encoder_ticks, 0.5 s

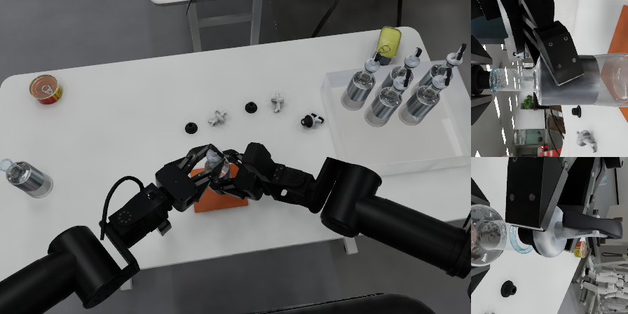R joints -28 -34 65 -93 -36 12 7, 450 41 85, 47 78 -42, 86 -52 0, 58. L joints -35 56 -78 -107 -131 12 -3, 442 43 176, 59 -79 -19, 80 60 0, 33. Camera 161 39 879, 37 -6 -93, -15 -99 0
1730,1660,2782,991,1633,2185,2128,58,1647,2680,1166,836,560,2190,2016,33

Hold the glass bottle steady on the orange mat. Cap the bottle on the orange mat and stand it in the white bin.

1730,1660,2783,991,1633,2185,2128,17,1658,2665,1161,867,551,2206,2024,0
